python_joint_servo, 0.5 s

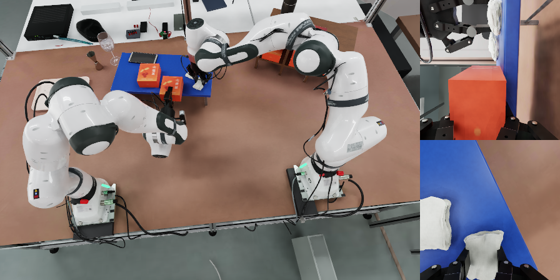R joints 17 42 37 -87 -27 120 97, 490 -21 148, 0 0 -100, -58 -82 1, 37. L joints -86 30 21 -140 121 105 -85, 440 130 156, 98 -18 -1, 0 1 -100, 50. Camera -320 -10 1136, 43 -3 -90, -10 -99 -2
right.servo_j([0.295, 0.728, 0.646, -1.518, -0.478, 2.091, 1.687])
right.gripper.move(0.037)
left.servo_j([-1.503, 0.525, 0.367, -2.441, 2.120, 1.831, -1.492])
left.gripper.move(0.050)

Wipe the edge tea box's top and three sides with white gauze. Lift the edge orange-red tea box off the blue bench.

right.servo_j([0.291, 0.714, 0.652, -1.514, -0.470, 2.074, 1.683])
right.gripper.move(0.000)
left.servo_j([-1.507, 0.510, 0.364, -2.444, 2.110, 1.823, -1.480])
left.gripper.move(0.010)
